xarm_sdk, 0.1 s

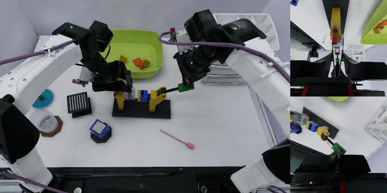R 325 -147 226, 35 19 -92, 47 -88 -1, 0. L 333 54 188, -1 -38 -93, 100 -4 1, 42. Camera -3 6 704, 49 -3 -87, -1 -100 3
right.set_servo_cartesian([324.6, -147.5, 225.9, -179.6, -23.3, 28.1])
right.set_gripper_position(0)
left.set_servo_cartesian([333.2, 53.9, 188.5, 179.5, 22.1, 87.3])
left.set_gripper_position(391)

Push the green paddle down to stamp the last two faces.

right.set_servo_cartesian([319.2, -134.4, 261.4, -179.9, -27.1, 27.3])
left.set_servo_cartesian([329.4, 56.2, 185.5, 180.8, 21.1, 88.2])
left.set_gripper_position(0)
